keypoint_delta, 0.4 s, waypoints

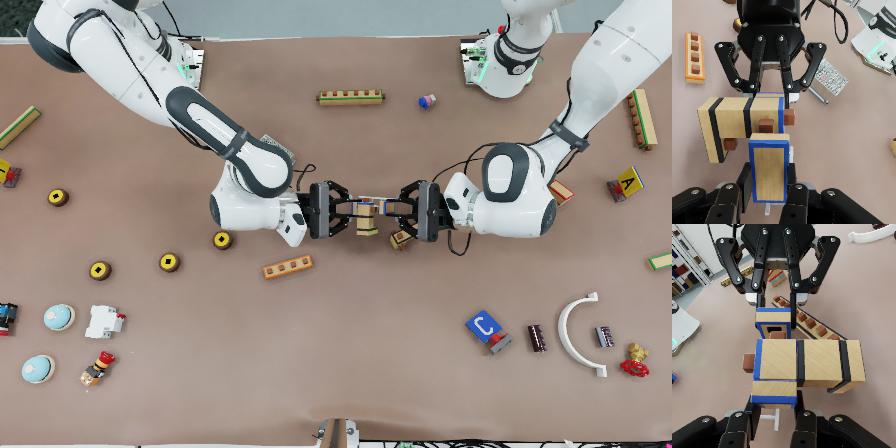R 33 928 389, 84 49 22, -1 43 -90, 31. L 120 901 378, -73 61 32, 3 -44 90, 31. Camera 1038, -2 94 35, 100 2 0

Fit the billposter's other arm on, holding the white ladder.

R498501502500513474500487530 L495498498491506469494480523
